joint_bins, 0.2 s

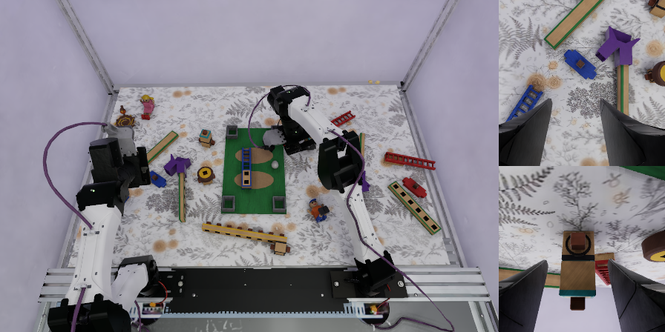R joints 25 148 136 -82 15 -81, 465 -176 38, 6 -27 -96, 96 28 -2, 63. L joints 8 53 48 -35 2 1, 269 337 171, 76 8 -64, 11 -99 -1, 52. Camera -169 11 944, 51 1 -86, 1 -100 -1

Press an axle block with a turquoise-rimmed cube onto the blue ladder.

128 127 122 132 128 128 182 128 128 128 128 128 128 146
